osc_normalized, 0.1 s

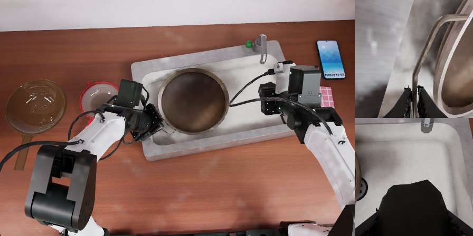R 391 -237 158, 65 7 -75, 11 -99 0, 47. L 345 82 50, 19 -49 -85, 42 -74 53, 4. Camera 19 34 909, 38 -1 -93, -4 -100 -1

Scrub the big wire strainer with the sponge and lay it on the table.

[0.008, 0.039, -0.001, 0.007, 0.014, 0.004, 0.87, -0.007, 0.004, -0.010, 0.005, 0.006, 0.001, 1.00]
